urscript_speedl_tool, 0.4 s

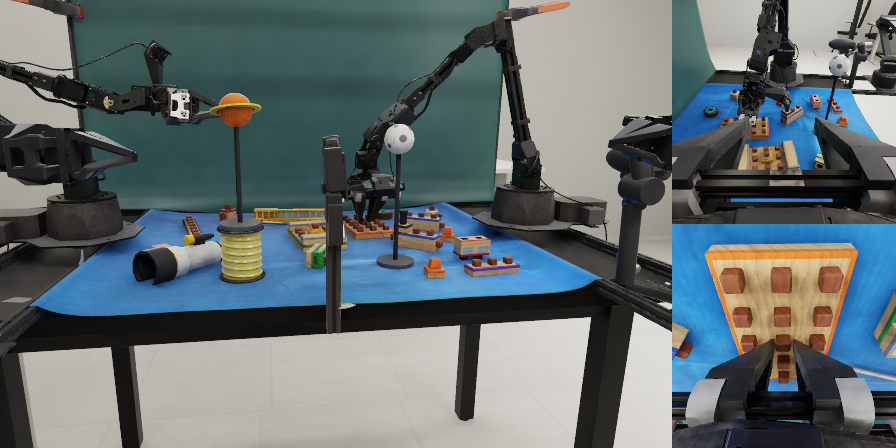R 71 244 1123, -7 97 25, -96 0 -26, 13. L -220 -13 957, 99 5 15, 15 -4 -99, 56. Camera 274, 0 22 98, 100 0 0

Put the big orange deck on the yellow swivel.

speedl(in_tool([-0.013, 0.082, -0.126, 0.01, -0.02, 0.00]), a=5) # right
rq_move(255) # right
speedl(in_tool([0.000, 0.000, 0.000, 0.00, 0.00, 0.00]), a=5) # left
rq_move(0) # left
